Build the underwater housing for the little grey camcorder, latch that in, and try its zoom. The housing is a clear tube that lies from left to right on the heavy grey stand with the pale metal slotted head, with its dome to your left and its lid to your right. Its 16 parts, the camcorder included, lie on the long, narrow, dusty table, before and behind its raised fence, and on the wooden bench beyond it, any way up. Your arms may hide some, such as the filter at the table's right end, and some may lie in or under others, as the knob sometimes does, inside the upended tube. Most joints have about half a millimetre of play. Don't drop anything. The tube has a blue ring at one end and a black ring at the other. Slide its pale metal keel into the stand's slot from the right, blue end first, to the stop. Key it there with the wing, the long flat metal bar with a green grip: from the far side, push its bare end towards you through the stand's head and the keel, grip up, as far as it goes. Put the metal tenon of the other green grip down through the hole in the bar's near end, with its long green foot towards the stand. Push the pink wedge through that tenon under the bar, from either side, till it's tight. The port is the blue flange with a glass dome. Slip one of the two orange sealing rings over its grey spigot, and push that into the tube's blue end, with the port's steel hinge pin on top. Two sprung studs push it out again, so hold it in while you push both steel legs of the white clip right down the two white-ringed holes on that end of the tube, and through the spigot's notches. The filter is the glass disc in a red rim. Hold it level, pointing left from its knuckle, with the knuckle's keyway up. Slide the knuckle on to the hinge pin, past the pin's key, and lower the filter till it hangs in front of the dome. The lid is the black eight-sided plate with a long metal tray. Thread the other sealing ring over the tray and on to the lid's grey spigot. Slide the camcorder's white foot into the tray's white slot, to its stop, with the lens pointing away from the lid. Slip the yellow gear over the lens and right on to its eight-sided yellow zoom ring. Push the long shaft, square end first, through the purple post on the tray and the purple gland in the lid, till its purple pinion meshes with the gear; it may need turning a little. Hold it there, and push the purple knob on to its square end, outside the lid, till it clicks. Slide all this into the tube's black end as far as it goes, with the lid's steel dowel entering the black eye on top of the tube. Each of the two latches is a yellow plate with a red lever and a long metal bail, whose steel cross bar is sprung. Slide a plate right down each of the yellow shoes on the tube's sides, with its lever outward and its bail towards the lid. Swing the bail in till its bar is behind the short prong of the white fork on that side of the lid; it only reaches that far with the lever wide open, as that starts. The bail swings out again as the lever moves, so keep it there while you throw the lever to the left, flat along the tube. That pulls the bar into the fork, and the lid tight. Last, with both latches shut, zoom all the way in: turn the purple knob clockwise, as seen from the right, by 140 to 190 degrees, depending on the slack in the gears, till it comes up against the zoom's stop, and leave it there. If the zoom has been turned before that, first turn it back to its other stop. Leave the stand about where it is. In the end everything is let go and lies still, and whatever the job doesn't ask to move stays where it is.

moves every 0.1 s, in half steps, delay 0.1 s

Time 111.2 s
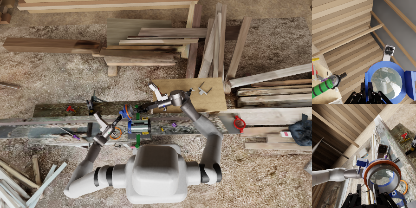C572 R464749320404517476497575566024e582756280 L448770327568463563496412453005e385755215

R502506500
hold
hold
hold
R513506519502512492522 L480504497494504500496
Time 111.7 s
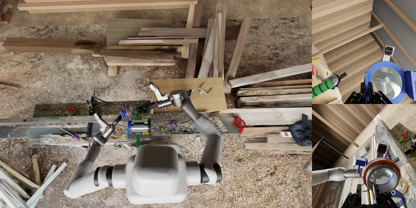C572 R464750320404517476497575566024e582756280 L448770327568463563496412453005e385754215

R528510535507522486522 L458506494488508501496
R557516555513534481513 L432526491480510507496
R581528570515544473500e566484465 L419542486474514509496
R597532569515546473500e576476462 L427564482469514511496
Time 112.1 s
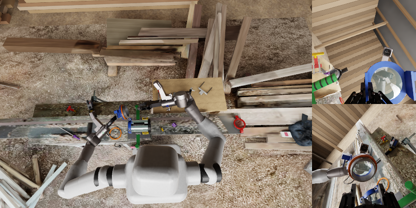C572 R472754330405531497521570569045e587756276 L438773325573471562494407463005e380748216

R605534565515544471500 L439576477469514511496
R607530561513542473500 L464588462470516507496e498500508
R609524559515542475500 L482596453470514507496e506512502
R611522557515542477500 L503590444474512505496
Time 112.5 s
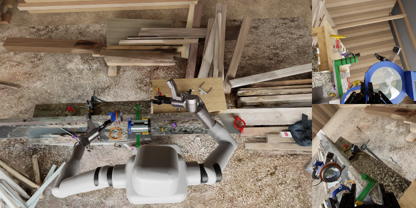C572 R494761345418548532556554563045e600752268 L428789319581489557497401485005e376743218

R612520553513540479500 L517582435478512505496
R614516552511542481500 L527560443484508503496
R616512550511542483500 L528544453488506501496
R616510546511540485500 L535524474494504500496
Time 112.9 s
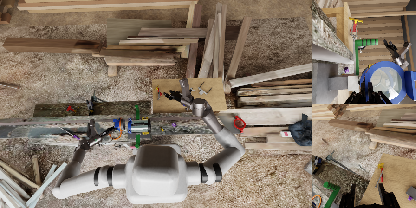C572 R518764358441555560581538545045e607750260 L431803308585499552500400499005e377744217

R620512546511542485500 L541510490
R620514542509544486500 L526500497
R618516538507544488500e497516474 L510500496e507506488
R619524534504544490500e489524477 L502504496e506506490
